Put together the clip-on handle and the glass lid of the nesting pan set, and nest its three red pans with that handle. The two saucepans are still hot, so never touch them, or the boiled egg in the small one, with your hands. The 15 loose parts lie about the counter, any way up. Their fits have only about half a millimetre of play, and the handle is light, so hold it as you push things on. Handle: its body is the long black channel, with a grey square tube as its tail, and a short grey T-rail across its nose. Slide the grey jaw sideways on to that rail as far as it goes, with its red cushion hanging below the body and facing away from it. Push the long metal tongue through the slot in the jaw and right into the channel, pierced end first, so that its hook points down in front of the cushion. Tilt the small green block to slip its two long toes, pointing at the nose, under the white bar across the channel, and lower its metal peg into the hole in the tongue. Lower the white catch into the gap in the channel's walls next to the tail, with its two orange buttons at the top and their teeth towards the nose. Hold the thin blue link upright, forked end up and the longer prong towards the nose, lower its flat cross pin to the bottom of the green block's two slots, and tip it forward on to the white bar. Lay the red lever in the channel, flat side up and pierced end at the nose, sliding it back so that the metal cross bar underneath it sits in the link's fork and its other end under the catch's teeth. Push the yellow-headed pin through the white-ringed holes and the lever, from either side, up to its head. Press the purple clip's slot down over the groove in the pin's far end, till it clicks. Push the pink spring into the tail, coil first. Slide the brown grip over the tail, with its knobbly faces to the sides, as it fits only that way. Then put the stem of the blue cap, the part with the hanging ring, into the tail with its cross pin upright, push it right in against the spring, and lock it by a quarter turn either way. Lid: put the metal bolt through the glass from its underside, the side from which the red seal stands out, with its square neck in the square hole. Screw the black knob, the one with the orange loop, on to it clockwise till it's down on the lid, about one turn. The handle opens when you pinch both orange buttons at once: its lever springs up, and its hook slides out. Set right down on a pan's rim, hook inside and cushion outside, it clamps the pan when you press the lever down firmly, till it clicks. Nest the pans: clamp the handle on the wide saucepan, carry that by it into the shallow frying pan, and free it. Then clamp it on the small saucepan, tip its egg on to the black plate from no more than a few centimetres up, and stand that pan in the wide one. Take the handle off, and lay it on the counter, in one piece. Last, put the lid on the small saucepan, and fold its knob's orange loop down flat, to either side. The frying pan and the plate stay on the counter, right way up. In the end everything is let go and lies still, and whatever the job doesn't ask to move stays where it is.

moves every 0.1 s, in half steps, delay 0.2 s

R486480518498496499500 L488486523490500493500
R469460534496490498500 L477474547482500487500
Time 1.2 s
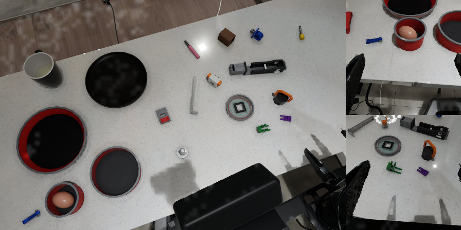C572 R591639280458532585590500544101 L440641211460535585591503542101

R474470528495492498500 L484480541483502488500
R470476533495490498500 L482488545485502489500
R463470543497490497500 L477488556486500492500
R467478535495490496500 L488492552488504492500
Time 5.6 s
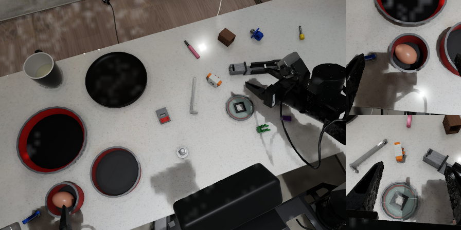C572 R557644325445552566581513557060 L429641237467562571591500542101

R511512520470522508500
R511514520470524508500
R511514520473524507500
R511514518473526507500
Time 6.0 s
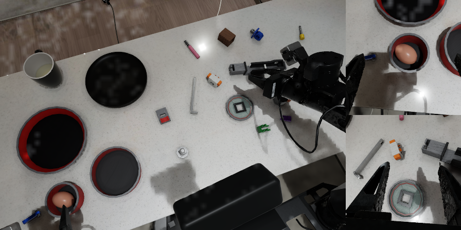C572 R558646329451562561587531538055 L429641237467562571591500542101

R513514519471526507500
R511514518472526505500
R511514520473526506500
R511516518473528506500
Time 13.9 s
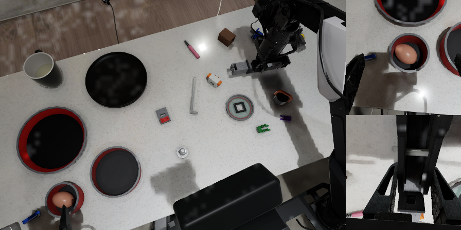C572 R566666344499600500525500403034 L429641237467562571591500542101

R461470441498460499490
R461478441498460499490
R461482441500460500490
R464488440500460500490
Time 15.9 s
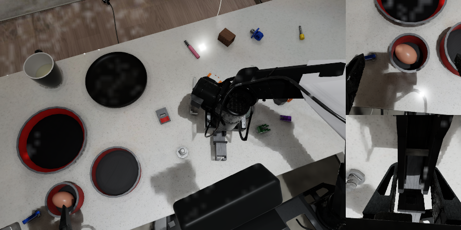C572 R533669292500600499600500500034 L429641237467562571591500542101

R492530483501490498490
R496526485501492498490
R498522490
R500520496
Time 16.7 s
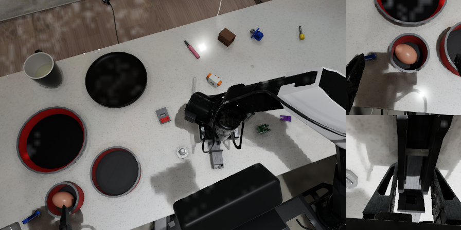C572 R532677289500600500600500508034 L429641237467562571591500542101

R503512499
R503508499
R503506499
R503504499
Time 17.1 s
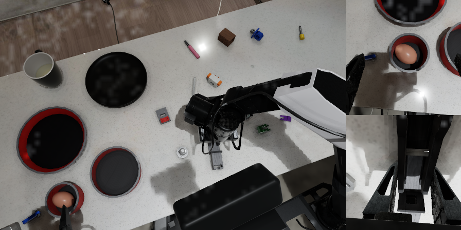C572 R531678289500600500600500508034 L429641237467562571591500542101

R503504499
R503504499
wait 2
R502502501498502499521
R501502498498502499521
R500502500500500500518
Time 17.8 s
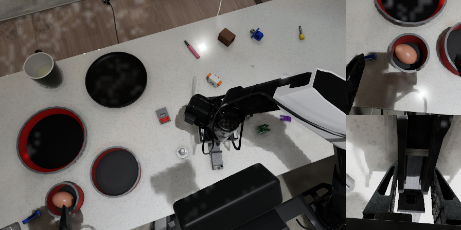C572 R532678289500600500600500508036 L429641237467562571591500542101

hold
hold
hold
hold
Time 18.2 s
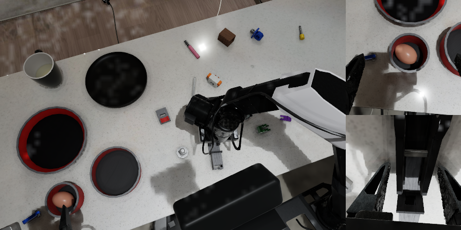C572 R532679289500600500600500508054 L429641237467562571591500542101

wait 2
R497490501
R497482501499502502500
R497472501
R495464502
R496450500
R496440498
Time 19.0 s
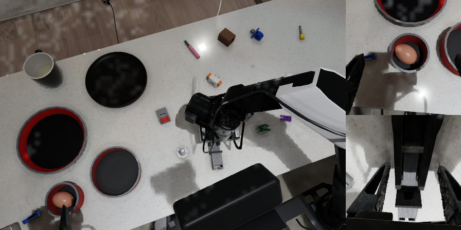C572 R532674289501600499600499507054 L429641237467562571591500542101

R496458500
R493480501
R498496499
hold
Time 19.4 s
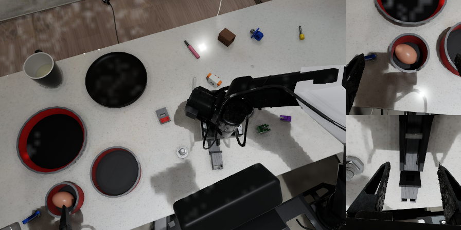C572 R532668289499600499600501507054 L429641237467562571591500542101

hold
R499502497516496498500
R501504498531492499500
R501504494536490499500
R502500496537494501500
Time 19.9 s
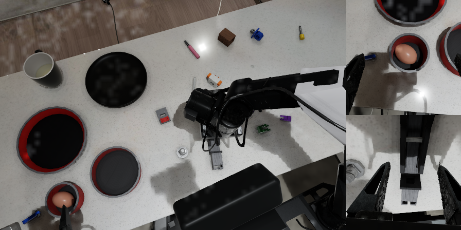C572 R531668290501599510600498509054 L429641237467562571591500542101

R500500496538494504500
R501502494536494503500
R501504494536496503500
R502504496536498503500
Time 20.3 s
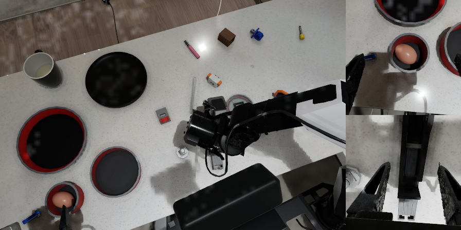C572 R531668290499593536599496512054 L429641237467562571591500542101

R502504495535498505500
R502504495537498506500
R502506495537500506500
R502508495535500505500
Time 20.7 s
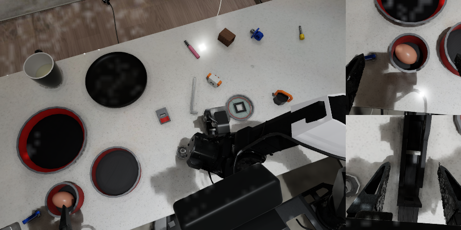C572 R531668291495578563599497511054 L429641237467562571591500542101

R502508495534502507500
R502508495536502507500
R502514501521500503500
R504518506
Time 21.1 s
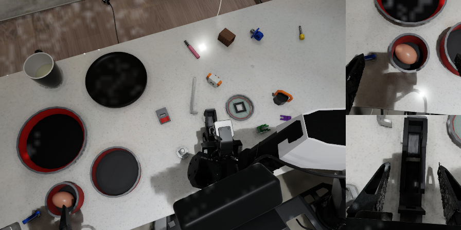C572 R531668291493561579600501508054 L429641237467562571591500542101

R503514512
R504510515
R504510515
R504512515
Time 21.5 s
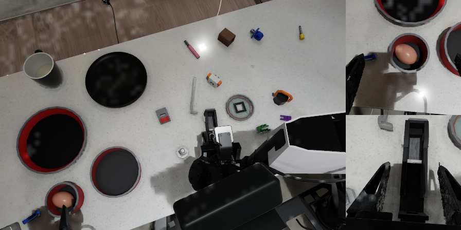C572 R531670292492559581600501509054 L429641237467562571591500542101

R503512512
R504508506
R503504503
R504502502
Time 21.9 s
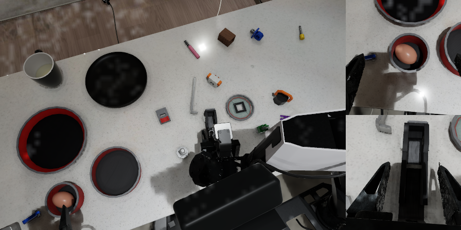C572 R531671294492559581600501509054 L429641237467562571591500542101

R504502502
R504502502
R504502502
hold
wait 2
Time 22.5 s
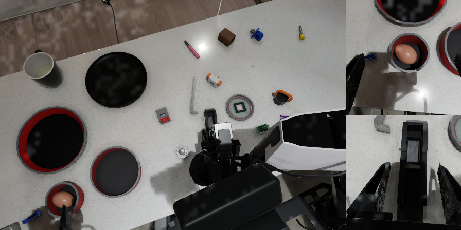C572 R531672294492559580600500509054 L429641237467562571591500542101

hold
R497510516
R495520531497502501500
R499524532
R502520525
R498516519
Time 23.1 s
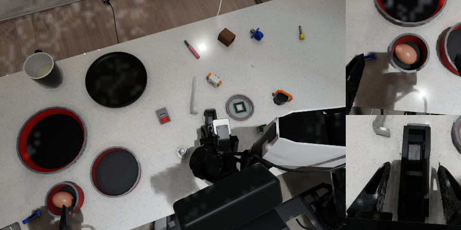C572 R531674298493560580600501509054 L429641237467562571591500542101

R499514517
R500510511
R500504504
R500502500500500500460
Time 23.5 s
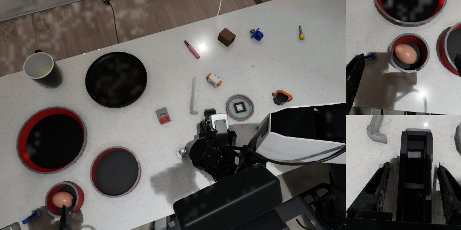C572 R530677302493560580600501508054 L429641237467562571591500542101

R501502498500498500460
R501502498500498500460
R500500500500500500467
R500502500500500500467
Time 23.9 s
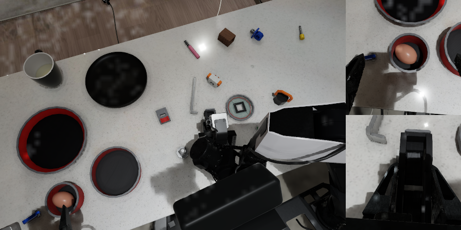C572 R530677302492560580600501509034 L429641237467562571591500542101

R500500500500500500467
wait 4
R498484499
R496468498501500503490
R496458498
R491452500502500505490
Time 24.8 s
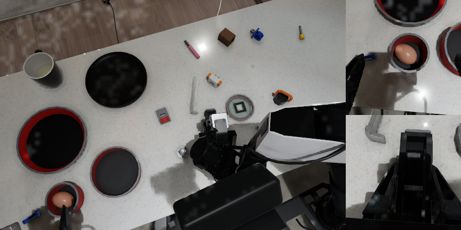C572 R531676301494561579600498509034 L429641237467562571591500542101

R491464500
R494480499
R496490498
R496494498
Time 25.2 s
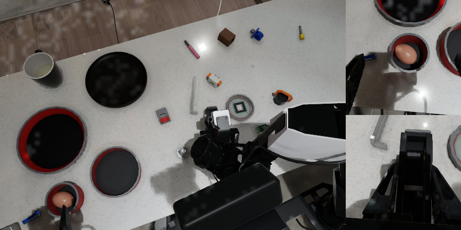C572 R531671301493560579600500509034 L429641237467562571591500542101

R496494498
R496494498
R497494501
R497496501
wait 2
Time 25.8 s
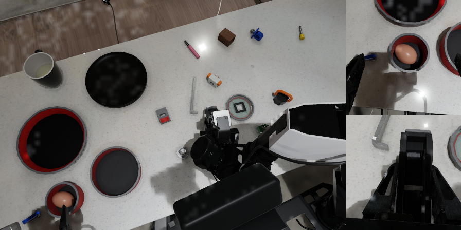C572 R530670301492560580600500509034 L429641237467562571591500542101

hold
L520508520496502494460
L541516540492502488460
L556520551490508482466
L559520553490510484485
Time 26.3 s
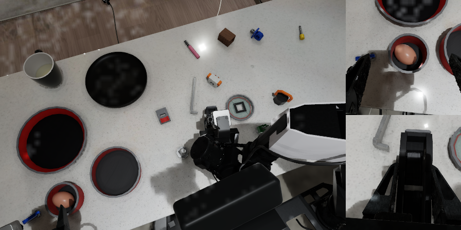C572 R530670301492560580600501509034 L433643242470565569590496543064

L556518551490508484495
L556518551489510486500
L552520550488508488500
L553520552488506488500
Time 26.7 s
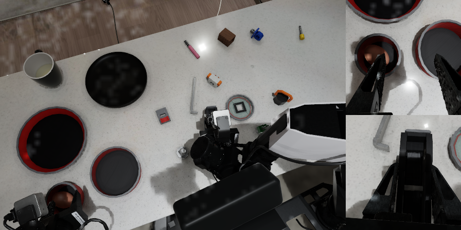C572 R530670301492560580600501509034 L442646250479572566591490540054

L550520549488504488500
L552518550488504488500
L554518551487506490500
L550518549489506491500
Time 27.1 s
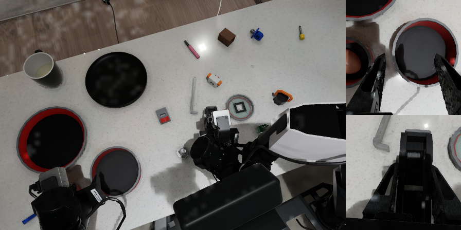C572 R530670301492560580600501509034 L451649259487578561591485539054

L550520549489506491500
L553520552486506492500
L552518550486504492500
L552518550488504492500
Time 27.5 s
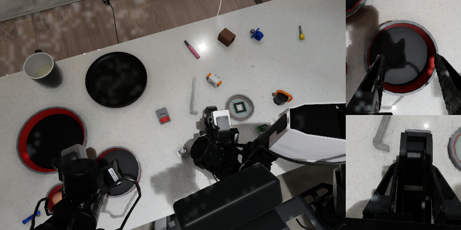C572 R530670301492560580600501509034 L460652269493583555591482538054

L553518552488506492500
L552520550488506492500
L552520550487504494500
L554520551486504496500
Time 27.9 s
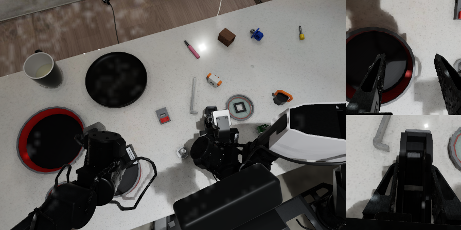C572 R530670301492560580600501509034 L470655278499588548591481537054

L552518550489506495500
L552520550488506497500
L551520552488504497500
L552520550488504497500
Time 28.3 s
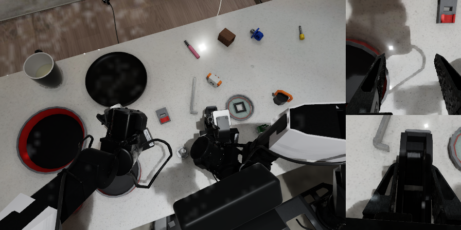C572 R530670301492560580600501509034 L479659287503592540592482536054

L548520545488504497500
L543516541492504499500
L536514536494504499500
L531512529494504499500
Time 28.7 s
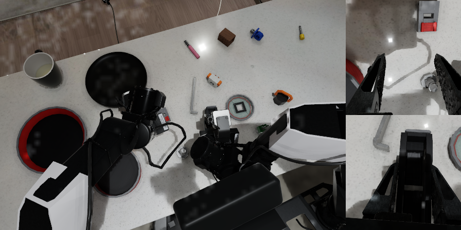C572 R530670301492560580600501509034 L488662296505594533592483535054

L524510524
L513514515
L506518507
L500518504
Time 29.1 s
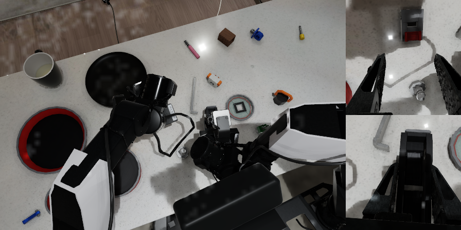C572 R530670301492560580600501509034 L492664301505595530593484533054

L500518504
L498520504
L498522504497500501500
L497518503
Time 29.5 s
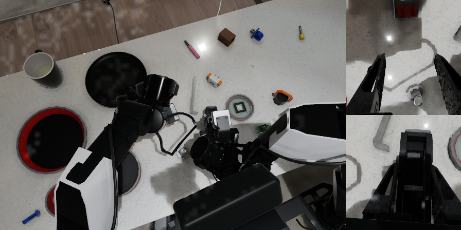C572 R530670301492560580600501509034 L493666302506595531593483533054

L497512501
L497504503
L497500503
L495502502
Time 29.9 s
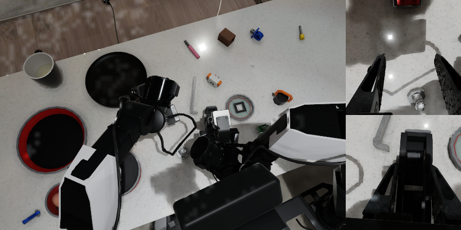C572 R530670301492560580600501509034 L493668302506595530593484534054

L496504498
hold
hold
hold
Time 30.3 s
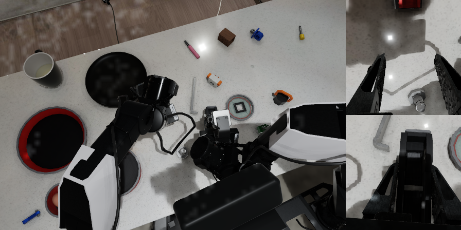C572 R530670301492560580600501509034 L492668302505595530593484534054

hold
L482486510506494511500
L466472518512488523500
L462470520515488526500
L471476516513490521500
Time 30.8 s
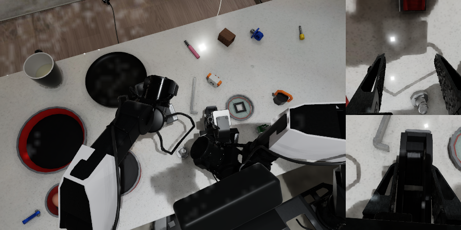C572 R530670301492560580600501509034 L487666304494594534592493538054

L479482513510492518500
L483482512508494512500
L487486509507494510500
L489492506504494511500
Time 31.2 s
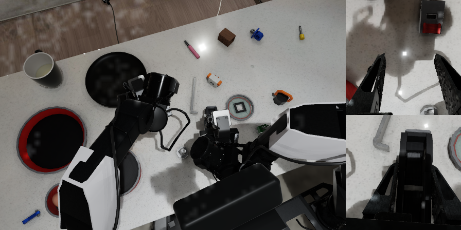C572 R530670301492560580600501509034 L483663306483591539591500542054

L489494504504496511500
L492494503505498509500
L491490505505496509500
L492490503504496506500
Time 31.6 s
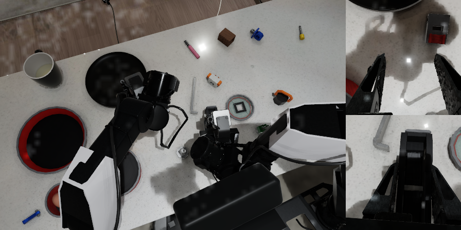C572 R530670301492560580600501509034 L480662308475588541589504545054

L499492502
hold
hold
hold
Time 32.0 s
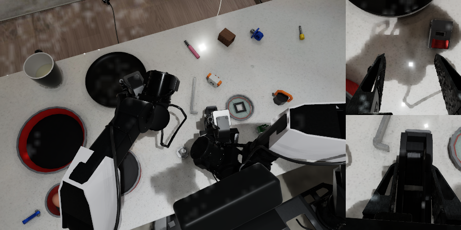C572 R530670301492560580600501509034 L479661308472587541589506546054

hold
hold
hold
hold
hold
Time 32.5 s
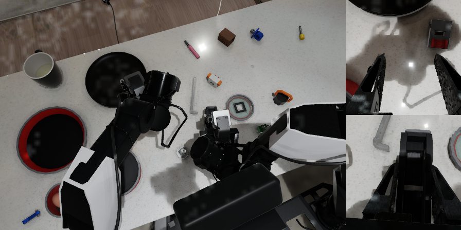C572 R530670301492560580600501509034 L479660308472587542588506546054

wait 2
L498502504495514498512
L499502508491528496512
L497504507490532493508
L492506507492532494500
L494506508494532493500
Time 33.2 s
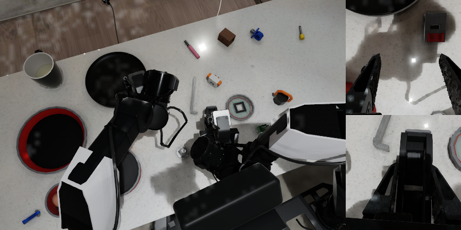C572 R530670301492560580600501509034 L480661308481589540595506531066

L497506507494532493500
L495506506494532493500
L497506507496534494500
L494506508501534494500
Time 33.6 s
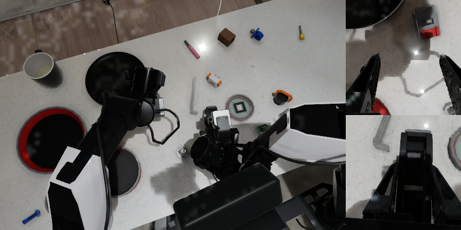C572 R530670301492560580600501509034 L481663309497592539600502503066

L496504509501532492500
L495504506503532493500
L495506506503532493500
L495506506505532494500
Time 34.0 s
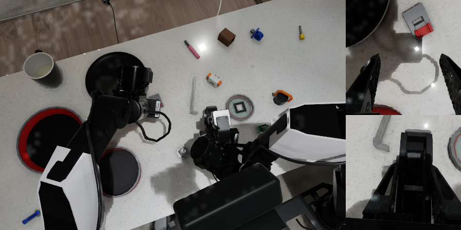C572 R530670301492560580600501509034 L482663311510591540598498481066

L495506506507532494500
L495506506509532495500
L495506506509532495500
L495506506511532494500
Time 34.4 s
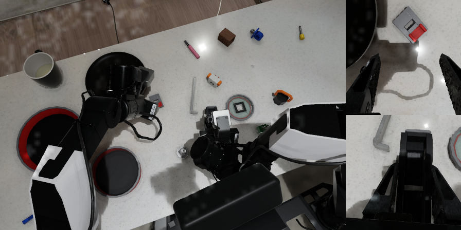C572 R530670301492560580600501509034 L482664312524588540590495457066

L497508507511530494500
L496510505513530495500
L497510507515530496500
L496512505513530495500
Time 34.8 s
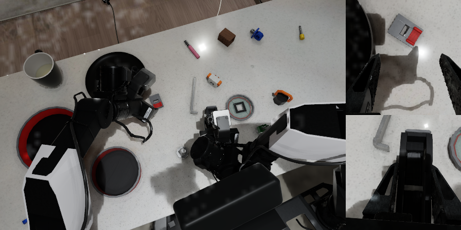C572 R530670301492560580600501509034 L483664313537583541578497437066

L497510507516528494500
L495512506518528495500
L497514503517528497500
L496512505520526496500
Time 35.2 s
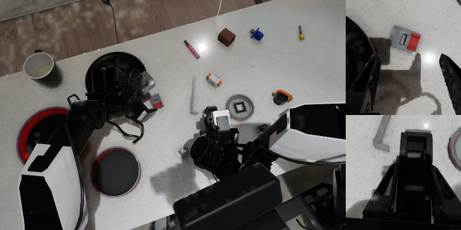C572 R530670301492560580600501509034 L483664314548577542562504421066

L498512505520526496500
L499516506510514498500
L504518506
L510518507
